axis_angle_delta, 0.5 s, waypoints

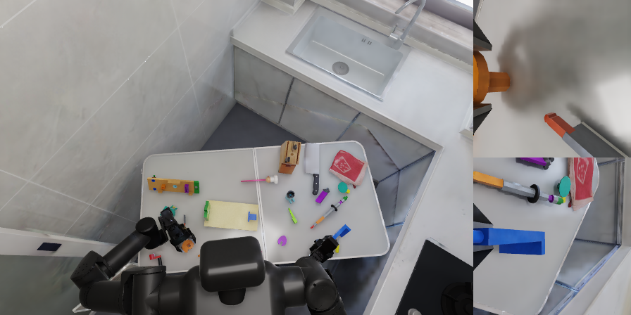R 127 -446 105, 43 -71 -56, -81 -58 11, 14. L 158 209 45, -44 -23 -87, 50 -86 -3, 56. Camera 76 -20 1373, 35 -2 -93, -8 -100 0

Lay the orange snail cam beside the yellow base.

right position: -0.6 5.1 1.4; rotation: 0.82 0.57 0.10 22.1; gripper: 0.0
left position: 0.0 0.1 0.0; rotation: 0.96 0.08 -0.25 0.1; gripper: 4.3
